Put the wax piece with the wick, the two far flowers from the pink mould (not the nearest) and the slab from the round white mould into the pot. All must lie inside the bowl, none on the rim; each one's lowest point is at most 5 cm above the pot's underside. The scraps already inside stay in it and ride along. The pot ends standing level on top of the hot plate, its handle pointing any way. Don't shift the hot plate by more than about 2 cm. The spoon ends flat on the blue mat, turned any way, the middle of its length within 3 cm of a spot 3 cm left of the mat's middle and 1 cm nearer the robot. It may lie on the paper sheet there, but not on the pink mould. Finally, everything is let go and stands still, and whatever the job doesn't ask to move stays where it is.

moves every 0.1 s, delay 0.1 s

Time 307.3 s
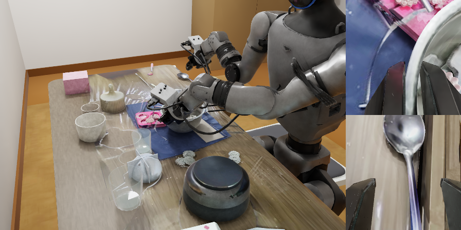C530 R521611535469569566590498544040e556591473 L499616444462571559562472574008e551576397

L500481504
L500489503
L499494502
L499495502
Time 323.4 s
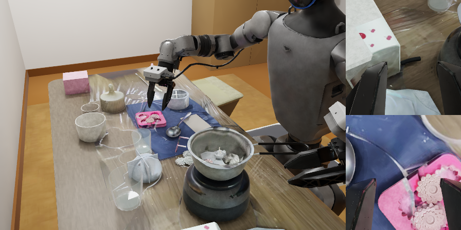C530 R489611452478588457408496539039e542573484 L548579342411542517517497599031e620575357

R493524514512502492500
R496510508506501497500
R498500504
R496497500
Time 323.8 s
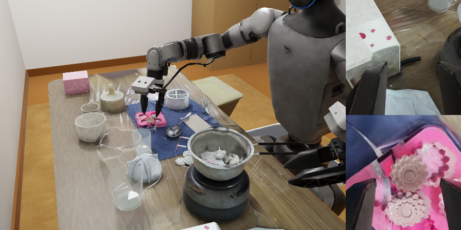C530 R486619456487595471409501541039e534571478 L548579342411542517517497599031e620575357

R496496499
R496496499
R496495499
R496495499
R496495499
R496495499
R496496500
R496496500
R496496499
R496496499
R496496500
R496496499
R496496499
R496496500
R496496500
R496496500
R496496499
R496496499
R496496500
R497497500
R497497500
R496504499
R495511497
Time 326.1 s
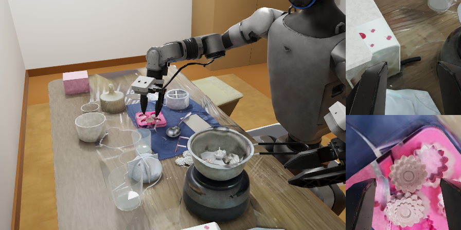C530 R486619455487595471409501541039e534571478 L548579342411542517517497599031e620575357

R496515498
R497517499
R497510500
R499505501
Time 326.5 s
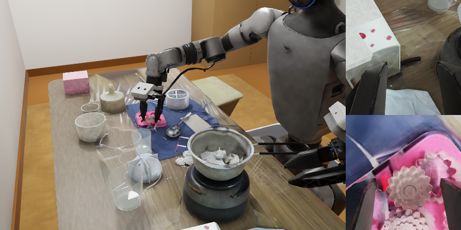C530 R485623454486594470409500541039e534573476 L548579342411542517517497599031e620575357

R502504501501500499461
R502504501501500499461
R503504501501500499476
R503504501501500499477
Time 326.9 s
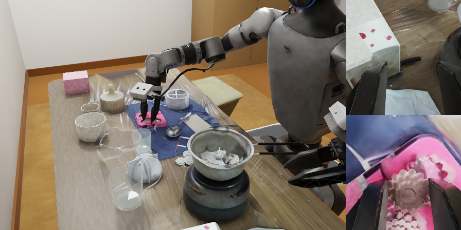C530 R484623455485594470409498541024e534573476 L548579342411542517517497599031e620575357

R503496501501500499477
R503488501500500498477
R502481500
R500477499
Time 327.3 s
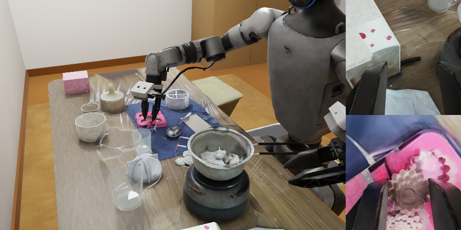C530 R485621456487595472409499541024e534572477 L548579342411542517517497599031e620575357

R499483497
R499490497
R499495497
R498496498
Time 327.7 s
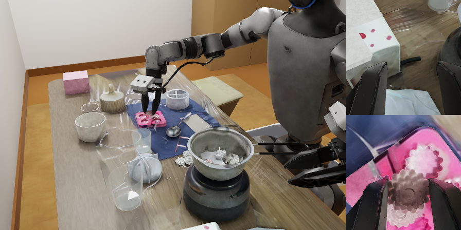C530 R486617455487595472409500541024e533570478 L548579342411542517517497599031e620575357

R498496498
R498496498
R498496498
R498496498
R498496498
R498496498
R498496498
R498497498
R498497498
R498498499
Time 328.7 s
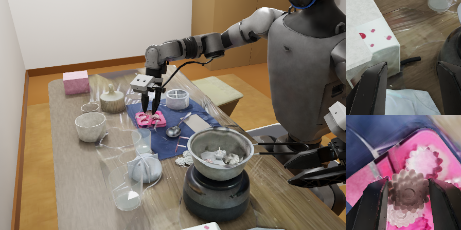C530 R485617455487595472409499541024e533570478 L548579342411542517517497599031e620575357

R498498499
R499498499
R499498499
R499498499
R499498499
R499498499
R499498499
R499499499
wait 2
R502489493497497501490
R504478487494495501490
R511469468488489501490
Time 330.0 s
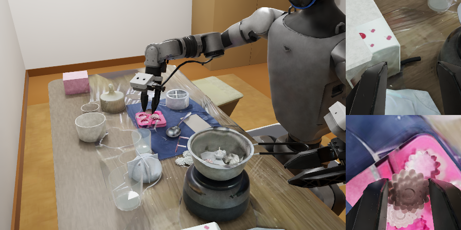C530 R485614454486594469408499539024e533569478 L548579342411542517517497599031e620575357

R518468453484486500490
R522468442481483501490
R524470439480483501490
R524470438479482501490
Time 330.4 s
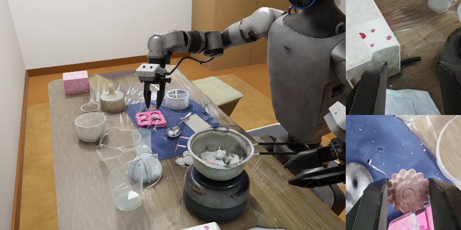C530 R492602435493585447402504520024e533569477 L548579342411542517517497599031e620575357

R524470439479482501490
R523470439480482501490
R524470439480482501490
R526472440483482502490
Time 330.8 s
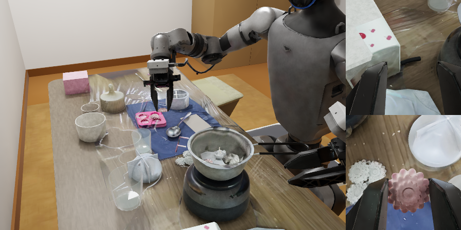C530 R499592414506568427400505497024e530572470 L548579342411542517517497599031e620575357

R528475441486482502490
R534480443493482503490
R539485445499482503490
R545494450509483504490
